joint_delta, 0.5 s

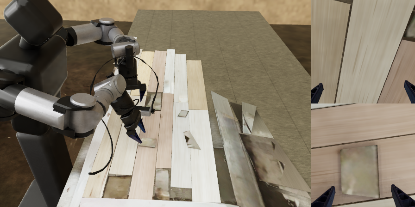R joints -86 -32 79 -101 -51 84 9, 426 -19 49, 49 -5 -87, -10 -99 0, 70. L joints -68 67 -54 -115 85 89 -79, 340 183 97, 0 0 -100, 97 26 0, 103. Camera 565 -887 875, -7 80 -59, 100 8 -1

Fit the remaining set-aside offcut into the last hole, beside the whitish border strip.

R501512507528506484484498 L500500500500500500500501
